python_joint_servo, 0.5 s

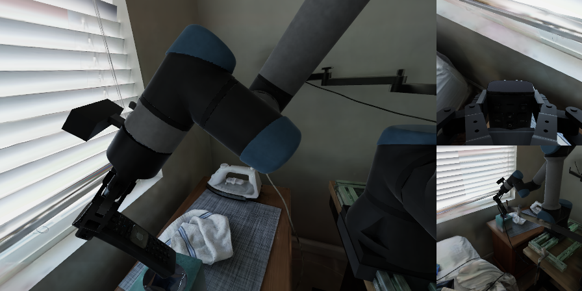R joints -178 -83 139 -184 -72 -21, 487 224 299, 58 32 -75, 48 -87 0, 46. Camera 227 361 490, 33 -87 -38, -94 -32 -7
arm.servo_j([-3.110, -1.455, 2.430, -3.214, -1.263, -0.368])
arm.gripper.move(0.046)

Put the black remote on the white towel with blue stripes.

arm.servo_j([-3.174, -1.444, 2.203, -2.566, -1.559, -0.052])
arm.gripper.move(0.006)
